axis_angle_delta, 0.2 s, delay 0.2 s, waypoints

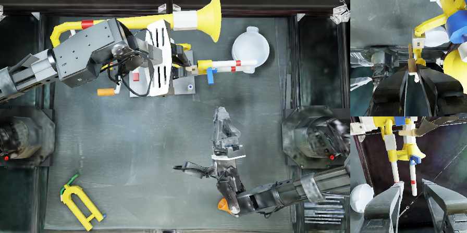R 59 -124 255, 98 21 0, 2 -7 100, 25. L 156 -43 284, 0 -55 -83, 100 6 -4, 10. Camera 1 -5 857, 8 -2 -100, 0 -100 2

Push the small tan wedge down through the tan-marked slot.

right position: 0.0 0.0 0.0; rotation: 0.33 -0.20 0.92 0.1; gripper: 2.6
left position: 1.6 -1.1 1.7; rotation: -0.95 -0.31 0.11 3.7; gripper: 0.0
